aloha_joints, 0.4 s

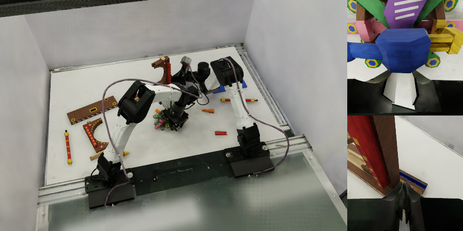R joints 11 140 70 67 -50 -2, 511 -77 48, 49 87 -4, 87 -49 0, 0. L joints -60 124 91 -57 -15 -92, 214 -40 17, 22 14 -97, 53 -85 -1, 23. Camera -595 162 1148, 61 -14 -78, -22 -98 0
[-1.053, 2.172, 1.590, -0.998, -0.264, -1.603, 0.27, 0.195, 2.441, 1.227, 1.161, -0.870, -0.038, 0.00]

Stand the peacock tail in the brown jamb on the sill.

[-1.052, 2.169, 1.590, -1.001, -0.264, -1.600, 0.00, 0.195, 2.441, 1.227, 1.161, -0.870, -0.038, 0.00]
